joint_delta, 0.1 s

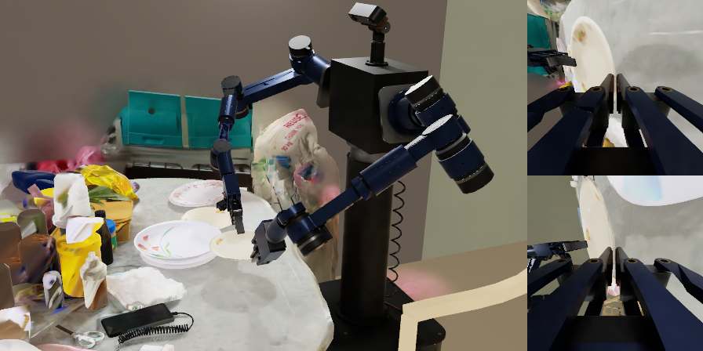R joints 159 -75 66 -20 16 6, 446 133 90, 9 86 -51, -13 -49 -86, 3. L joints 31 21 -78 18 -56 20, 462 319 96, 0 -73 -69, 0 69 -73, 3. Camera 935 1678 851, -32 -88 -34, -94 34 0

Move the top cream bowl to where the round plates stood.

R505474473501499506497 L496507530505475501497
